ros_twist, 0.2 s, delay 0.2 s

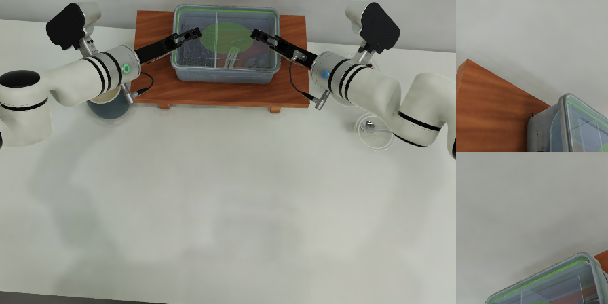R 570 -95 179, 66 52 -54, -2 -71 -71, 62. L 575 69 179, 63 -56 -54, -2 -71 71, 62. Camera 149 2 851, 30 -2 -95, -1 -100 2

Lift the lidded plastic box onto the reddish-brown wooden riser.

right_twist: {linear: {x: -0.038, y: -0.115, z: 0.062}, angular: {x: 0.00, y: 0.01, z: -0.01}}
right_gripper: {position: 0.062}
left_twist: {linear: {x: -0.030, y: 0.116, z: 0.064}, angular: {x: 0.00, y: 0.00, z: 0.00}}
left_gripper: {position: 0.062}
